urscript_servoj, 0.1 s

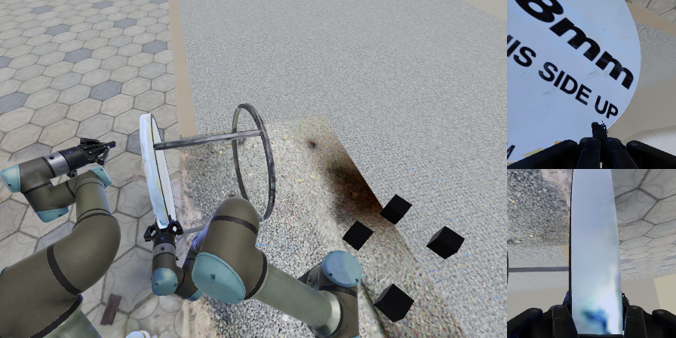R joints 134 -43 108 -211 -143 36, 535 155 404, 91 -22 -35, 27 95 12, 47. L joints 94 -48 71 -159 -154 62, 801 199 630, 38 -87 -31, 91 28 31, 1. Camera -69 118 1321, 53 -34 -77, -54 -84 0
servoj([2.3378, -0.7499, 1.8764, -3.6751, -2.4920, 0.6305]) # right
rq_move(118) # right
servoj([1.6410, -0.8404, 1.2445, -2.7669, -2.6942, 1.0789]) # left
rq_move(253) # left

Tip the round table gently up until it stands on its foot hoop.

rq_move(125) # right
servoj([1.6238, -0.8158, 1.2281, -2.8083, -2.6985, 1.0584]) # left
rq_move(254) # left
